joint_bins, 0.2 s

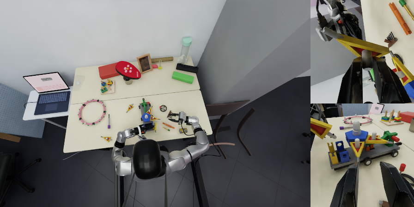R joints -41 -73 69 24 85 -36 70, 284 -154 120, 27 95 -13, 96 -28 1, 27. L joints -25 28 -11 -23 39 -50 -48, 222 -25 145, 23 -93 -28, 11 31 -94, 12. Camera 45 -41 994, 38 -2 -93, -9 -100 -2

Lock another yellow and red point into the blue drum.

129 126 128 125 126 126 125 83 131 130 133 119 152 113 135 0
